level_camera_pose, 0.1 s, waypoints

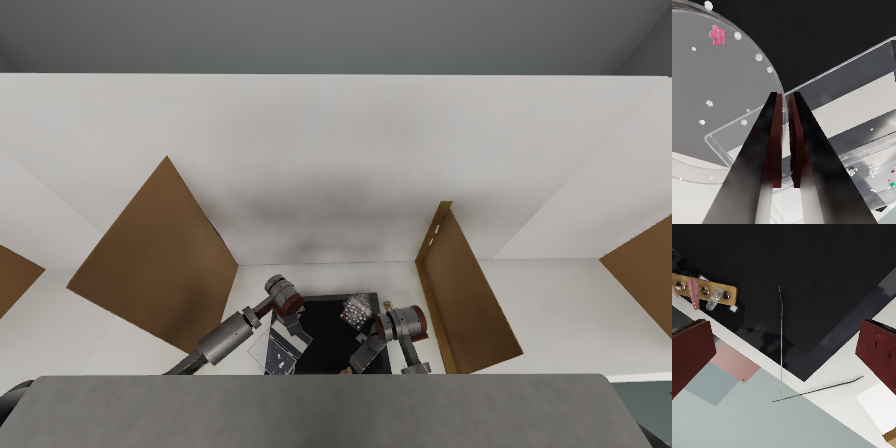R 121 868 175, -1 100 1, 74 0 67, 84. L -153 918 298, 5 100 -3, 47 -5 -88, 3. Base. Camera 970, 1 75 66, 100 -1 0
R530717294499600501574500567084 L462730324505600497547495412003 B500500500

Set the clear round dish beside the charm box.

L417732323500600500586500449000
